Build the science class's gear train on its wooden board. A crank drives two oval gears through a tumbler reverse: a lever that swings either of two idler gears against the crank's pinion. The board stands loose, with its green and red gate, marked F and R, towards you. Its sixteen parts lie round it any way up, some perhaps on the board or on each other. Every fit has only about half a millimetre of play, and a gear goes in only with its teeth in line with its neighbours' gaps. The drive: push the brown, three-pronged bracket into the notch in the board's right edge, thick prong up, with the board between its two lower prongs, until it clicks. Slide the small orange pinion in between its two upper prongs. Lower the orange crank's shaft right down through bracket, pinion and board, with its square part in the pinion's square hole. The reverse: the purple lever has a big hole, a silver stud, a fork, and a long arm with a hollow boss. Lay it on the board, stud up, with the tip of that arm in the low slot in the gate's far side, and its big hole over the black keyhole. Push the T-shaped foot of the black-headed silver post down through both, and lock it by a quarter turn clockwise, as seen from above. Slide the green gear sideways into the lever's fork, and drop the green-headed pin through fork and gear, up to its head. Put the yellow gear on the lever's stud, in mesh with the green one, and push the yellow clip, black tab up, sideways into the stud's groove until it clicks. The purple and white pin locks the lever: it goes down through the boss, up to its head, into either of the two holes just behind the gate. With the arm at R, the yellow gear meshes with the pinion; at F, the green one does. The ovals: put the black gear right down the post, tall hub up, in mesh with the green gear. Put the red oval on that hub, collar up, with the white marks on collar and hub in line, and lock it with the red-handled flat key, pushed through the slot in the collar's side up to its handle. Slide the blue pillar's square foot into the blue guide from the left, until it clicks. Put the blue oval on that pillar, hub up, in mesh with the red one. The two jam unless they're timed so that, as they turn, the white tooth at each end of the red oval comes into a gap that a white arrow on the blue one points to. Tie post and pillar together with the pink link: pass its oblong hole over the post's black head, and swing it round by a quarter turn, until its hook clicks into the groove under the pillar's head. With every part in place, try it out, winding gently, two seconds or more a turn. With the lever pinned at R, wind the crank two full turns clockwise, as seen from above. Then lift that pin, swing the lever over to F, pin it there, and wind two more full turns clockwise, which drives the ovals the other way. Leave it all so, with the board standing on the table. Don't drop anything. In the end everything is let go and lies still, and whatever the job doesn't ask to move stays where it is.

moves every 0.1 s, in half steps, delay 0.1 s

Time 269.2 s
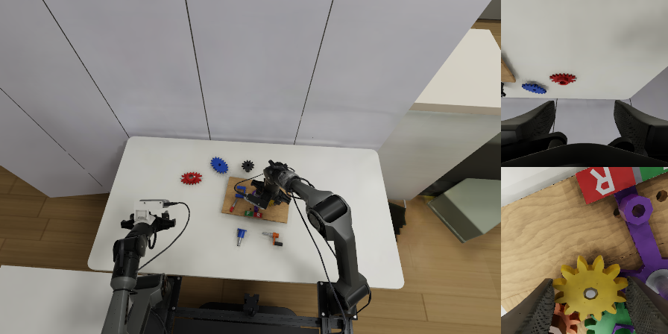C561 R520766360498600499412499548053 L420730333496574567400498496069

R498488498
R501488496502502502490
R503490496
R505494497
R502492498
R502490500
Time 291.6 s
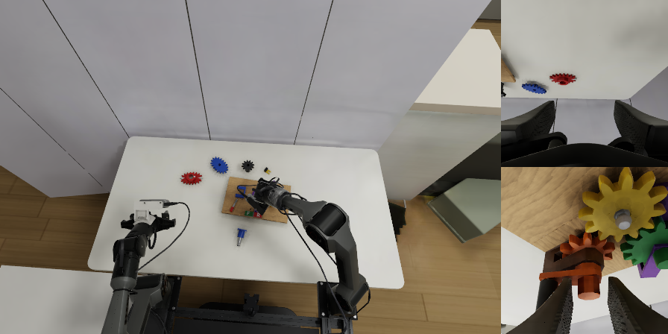C561 R531758364534586537428498570026 L420730333496574567400498496069

R505494497
R503496496
R502496498
R502496498
R502496498
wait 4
R496492497
R494482497
R493474495
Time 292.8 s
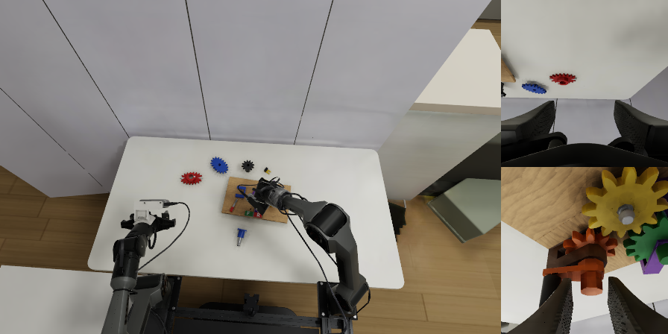C561 R532757363535586537429498571026 L420730333496574567400498496069

R491472494
R491462492504496503500
R492454490507496505500
R507464485515492517500
R524482480524490524500
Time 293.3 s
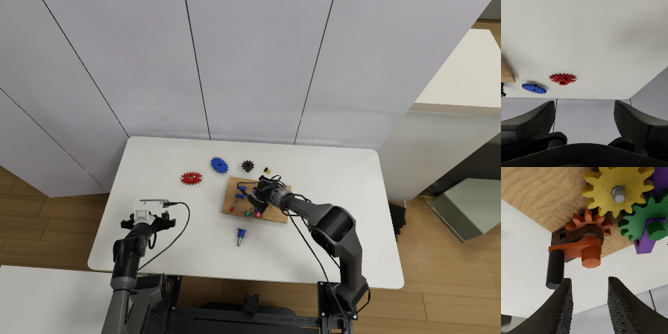C561 R532750362533586539430495571026 L420730333496574567400498496069

R530498481526492535500
R526502488527492543500
R526502492524496549500
R524502490520500550500
R520504489514504551500
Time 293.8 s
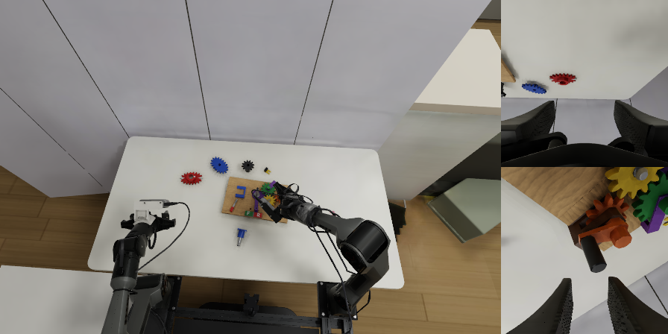C561 R540749356512584553433468566026 L420730333496574567400498496069

R518504487509506552500
R519504485503506551500
R519506483502508549500
R521506481498508548500
R522508479495510550500
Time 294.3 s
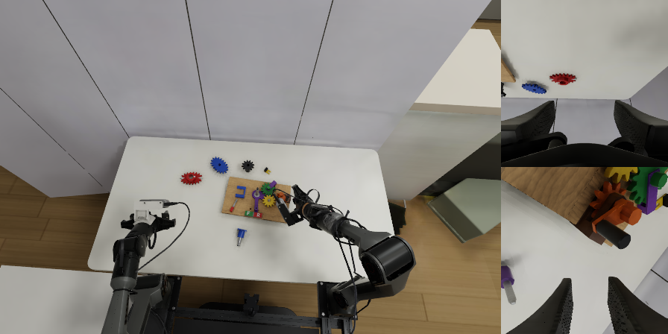C561 R548751353489581557453445569026 L420730333496574567400498496069

R520510479495510550500
R518512481493514552500
R515508482493516550500
R513504484491518549500
R511506484488518549500
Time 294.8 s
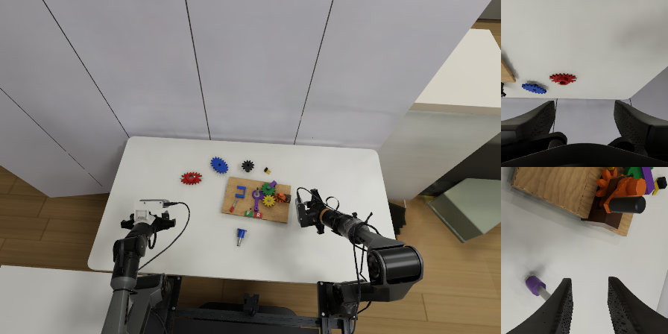C561 R555754349471577556483438576026 L420730333496574567400498496069

R511508484486518546500
R509512483482518546500
R509512481482518546500
R507512483480518547500
R507512483480516547500
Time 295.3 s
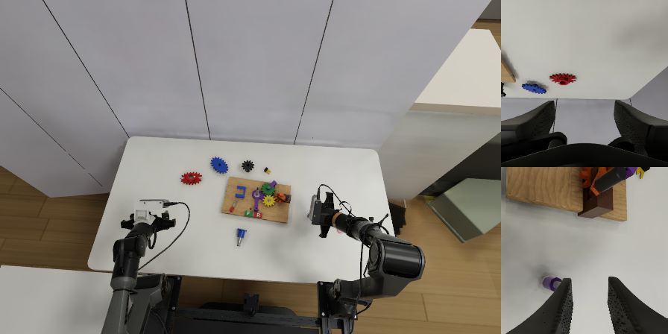C561 R560755347459572556514444582026 L420730333496574567400498496069

R505512483480516547500
R505510483480516547500
R503508484479516549500
R503506484479516549500
R504504487481514550500
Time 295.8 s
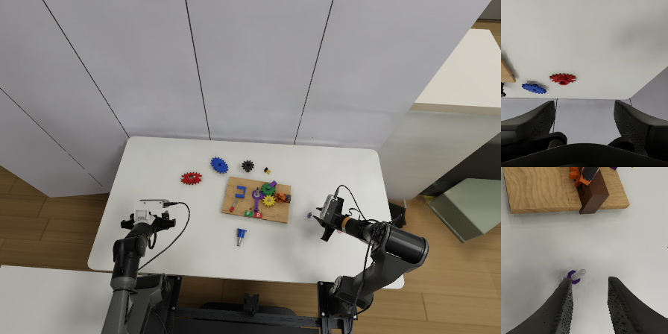C561 R564758344447566554541464584026 L420730333496574567400498496069

R506502491481514550500
R505502493481514550500
R505502493483514550500
R501500494490508535500
R494500499496502524500
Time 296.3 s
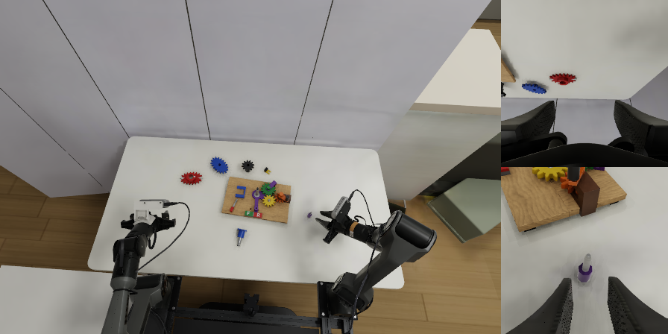C561 R566760341436556553559491581026 L420730333496574567400498496069

R489504504499500516500
R487508506500500514500
R486508508500500512500
R488508510502500513500
R490502508502500511500
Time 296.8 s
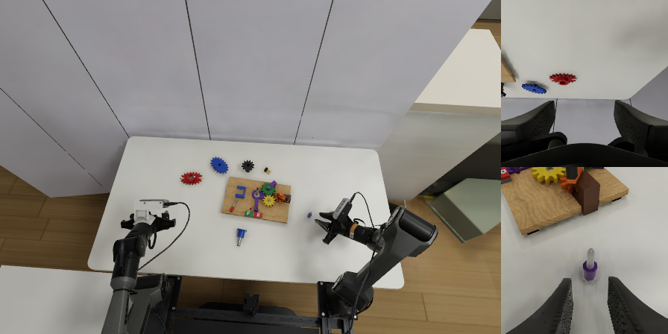C561 R566762341433553552561498579026 L420730333496574567400498496069

R491496507505500509500
R491492507505498507500
R491492505505498507500
R489494504503498507500
R489494504503498507500
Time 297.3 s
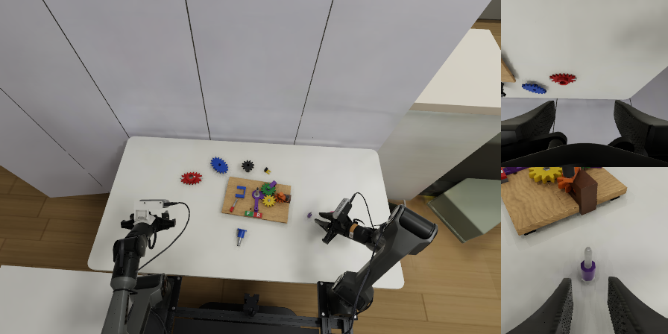C561 R566763342433552553561499579026 L420730333496574567400498496069

R493494505503498507500
R495496503
hold
hold
hold
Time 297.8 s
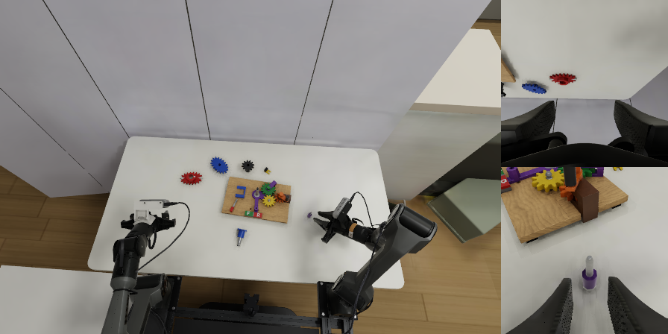C561 R565762342431549553561500579026 L420730333496574567400498496069

hold
R493516505500494500500
R486528510500490500500
R483532513500488500500
R490520510500494498500
R492516509
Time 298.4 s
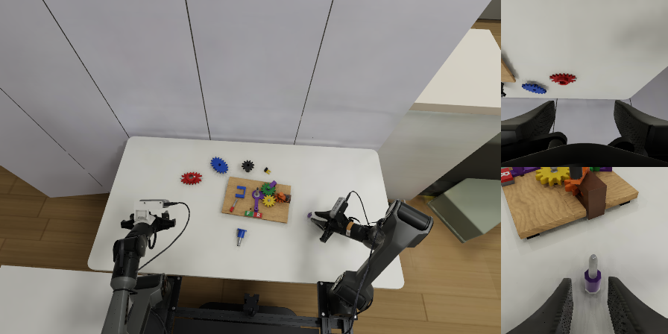C561 R562766344428549549556500583026 L420730333496574567400498496069

R495518507
R494520509
R494518509
R495516507
R497514506
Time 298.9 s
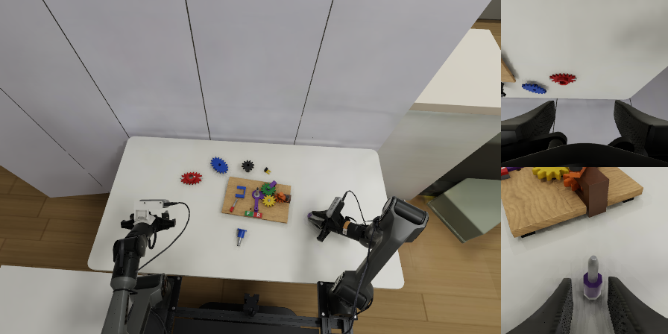C561 R560769345428549549556500583026 L420730333496574567400498496069

R497512506
R497512506
R497510504
R500506502
hold
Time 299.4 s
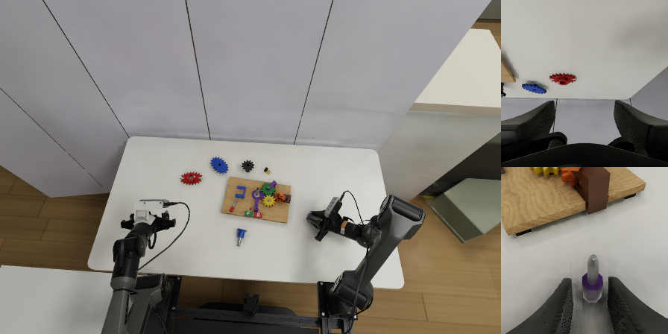C561 R559771346428549549556500583026 L420730333496574567400498496069

hold
R502502500500500500474
R502502500500500500474
R502502500500500500488
R502502500500500500488
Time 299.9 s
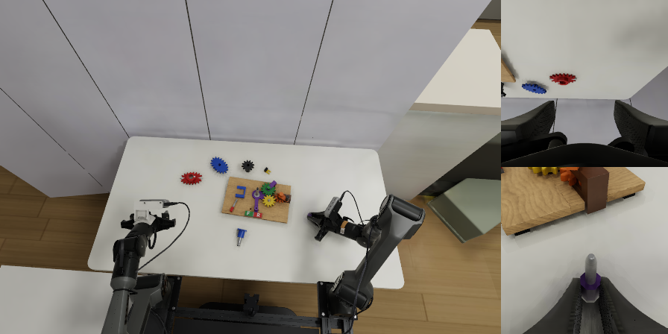C561 R559772346428549549556500583013 L420730333496574567400498496069

R502502500500500500488
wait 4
R498476498
R499450496
R493440491500498486490
R487446483500498474490
R480472476501496462490
R478492476502496456490
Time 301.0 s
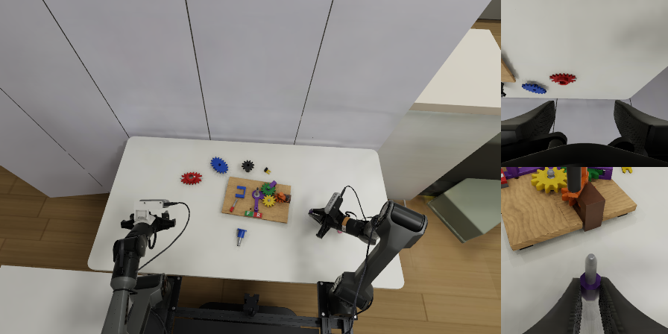C561 R559763346432554549554492584013 L420730333496574567400498496069

R481504479504496454490
R483506479504494452490
R483506479506490452490
R483504479506490452490
R484504477504488452490
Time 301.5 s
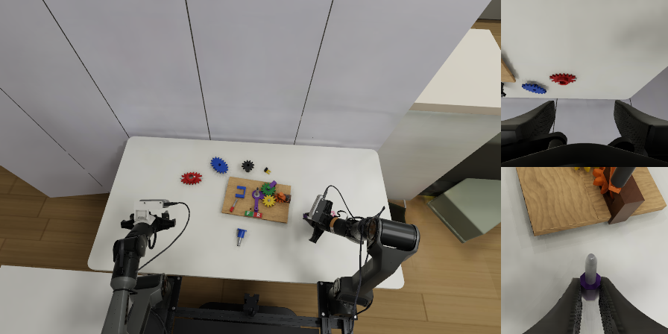C561 R554763342449572546542474587013 L420730333496574567400498496069

R483502479504488454490
R484504477502484454490
R482504473500482453490
R484504475500480455490
R487502480502480456490
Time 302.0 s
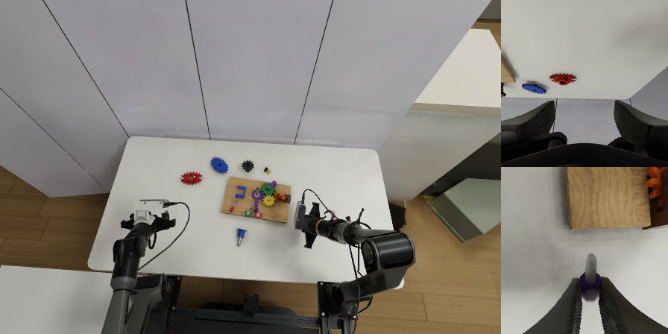C561 R549765336469586541517463591013 L420730333496574567400498496069

R487500483501478458490
R486498485503478458490
R485496483501482458490
R483498481499486457490
R484502477496492455490
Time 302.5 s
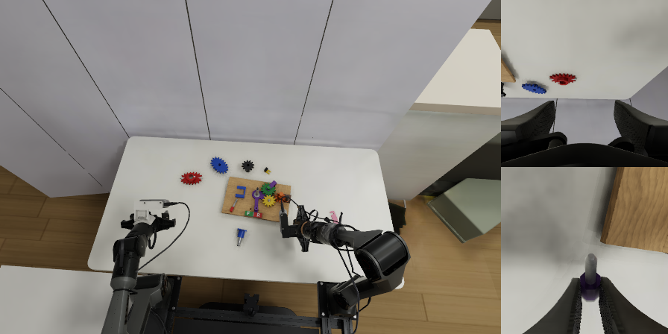C561 R544765333488592538488461591013 L420730333496574567400498496069

R484504475492496452490
R486504473488502451490
R487502471484506451490
R487500469482512452490
R489500468480514454490
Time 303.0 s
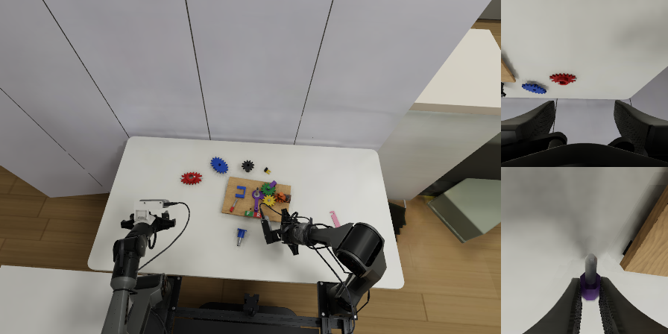C561 R538766328516594531474474593013 L420730333496574567400498496069

R489498468475520455490
R492498466473522459490
R497506471477520468490
R502512476484514477490
R505514481489510484490
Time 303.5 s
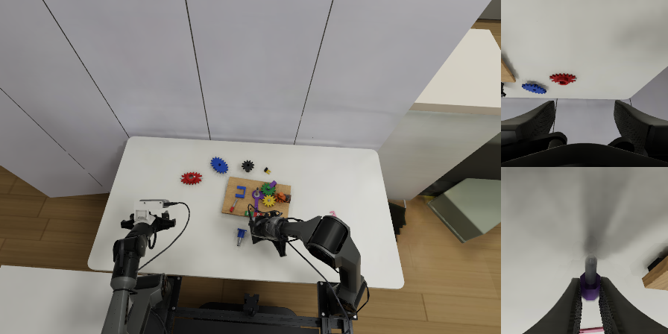C561 R534768324543589514480494598013 L420730333496574567400498496069

R505512485490508488490
R504504489493506493490
R503504492497504495490
R505506495
R505510497
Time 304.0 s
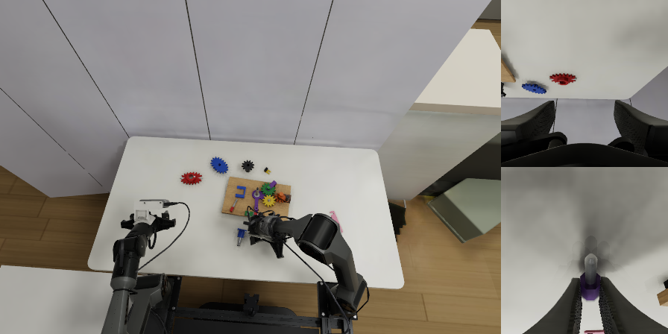C561 R534771322548588508483500599013 L420730333496574567400498496069

R503508496
R500504498
hold
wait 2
R500498500502502500518
R500498500502502500518
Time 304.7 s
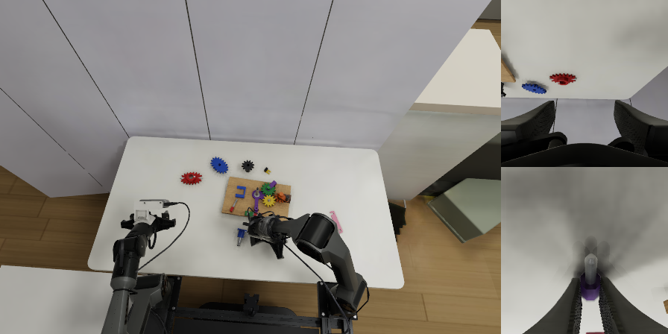C561 R535772322549587507483501599015 L420730333496574567400498496069

R500498500500500500513
hold
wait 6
R494478499
R488456500502500500500
R488446498501514504500
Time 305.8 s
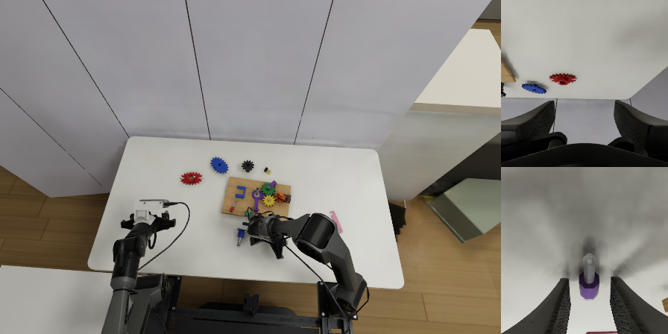C561 R534771322549587508484500599030 L420730333496574567400498496069

R493446495502528511500
R501464494502540513500
R507478495502546514500
R511488498504550515500
R509490497504552515500
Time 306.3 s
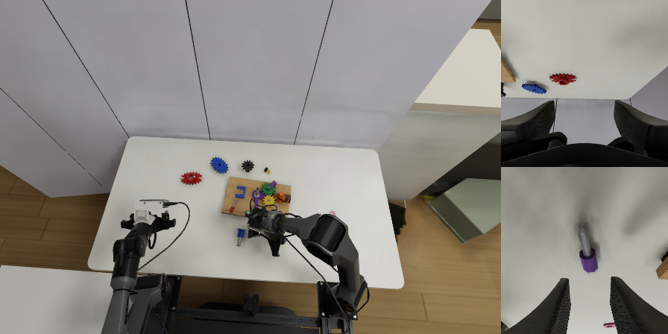C561 R532764321543590501502498600030 L420730333496574567400498496069

R507494497504552515500
R507496497501552516500
R507496497501552516500
R507496497502554514500
R507498497502554513500
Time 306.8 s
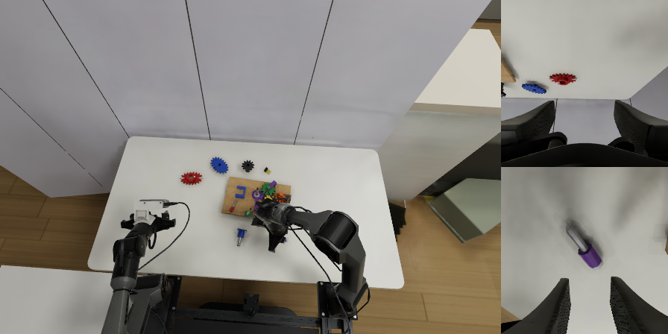C561 R532763321532594490536498593030 L420730333496574567400498496069

R507498497502554513500
R507496497500552512500
R504496499500552512500
R504496499500554512500
R504496499500554510500
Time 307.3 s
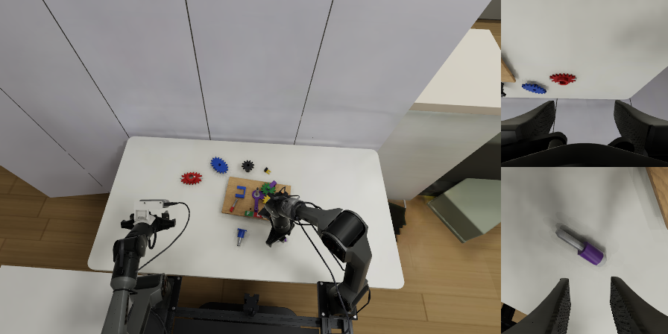C561 R533763321520596482566501575030 L420730333496574567400498496069

R506496499498554510500
R506496499498554510500
R506496499498554510500
R504496499498554510500
R504496499497554508500
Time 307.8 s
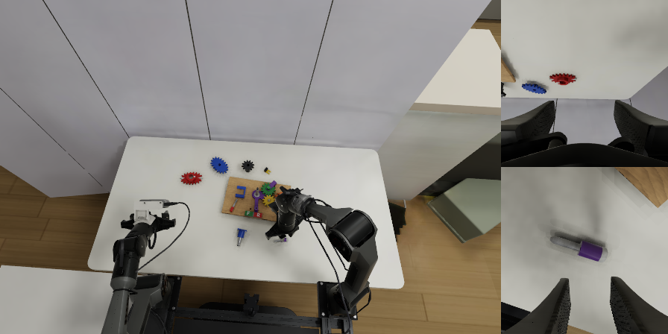C561 R533762321507597476588506547030 L420730333496574567400498496069

R504496501497554508500
R504496501495554507500
R504496501495554507500
R504496501495554507500
R504496499495554507500
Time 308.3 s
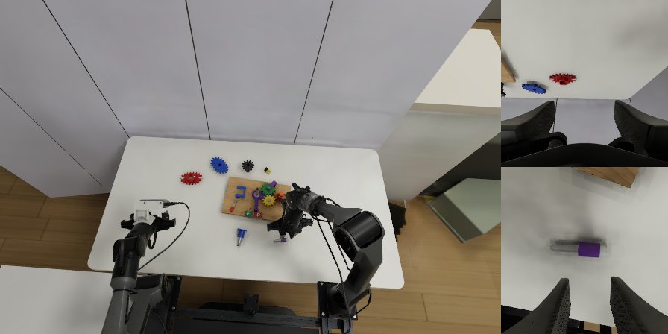C561 R534761321494596473598511514030 L420730333496574567400498496069

R506496501495554505500
R506496501493556505500
R506496501493556505500
R504496501493554507500
R504494501493554507500
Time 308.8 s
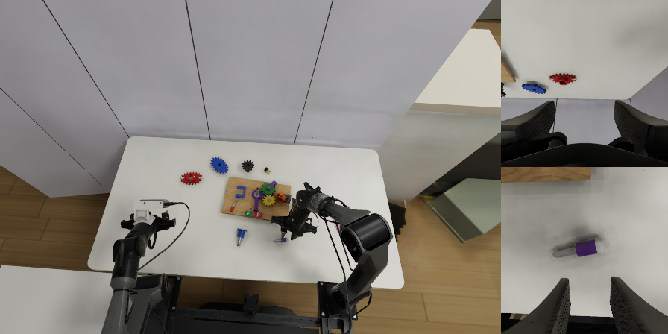C561 R534761321481595473597513478030 L420730333496574567400498496069

R504494503491554505500
R506496503491554505500
R506496501491554505500
R506496501491554505500
R506496501489554504500
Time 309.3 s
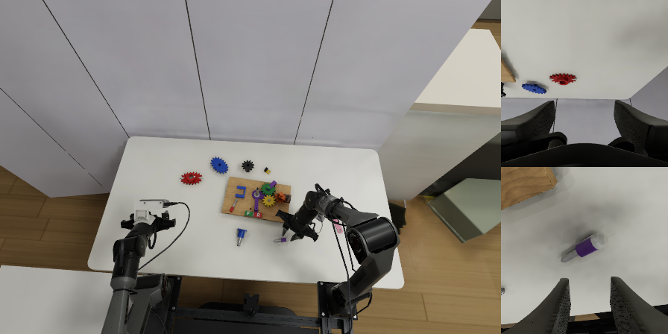C561 R535760322470592477583513445030 L420730333496574567400498496069

R506496503489554504500
R508496503489554504500
R508496503489554504500
R508496501487554506500
R506496501487554506500
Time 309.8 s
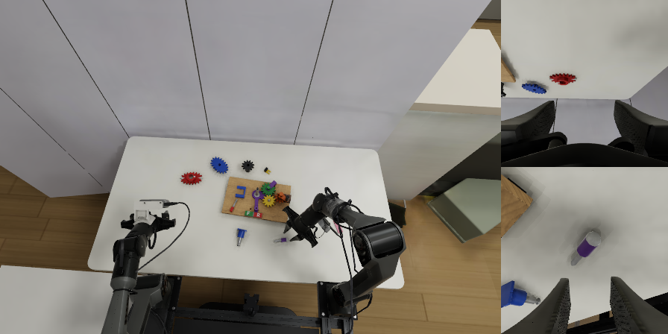C561 R535759322460590482559510419030 L420730333496574567400498496069

R506496501487554506500
R506498501487554504500
R506500501485554504500
R504506501489540504500
R502510500493528503500
